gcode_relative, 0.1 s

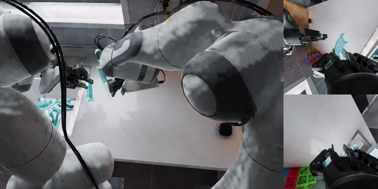R 396 190 311, -12 40 -91, -49 77 41, 43. L 418 319 336, 7 -67 -74, -21 71 -67, 37. Camera -106 -12 1117, 53 11 -84, 10 -99 -6

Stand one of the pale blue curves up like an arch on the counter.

T1 G91 G1 X-0.2 Y0.5 Z-0.5 A0.1 B-0.3 C0.4 S43.3
T2 G91 G1 X0.6 Y-8.5 Z-10.2 A-2.1 B1.8 C2.4 S0.0
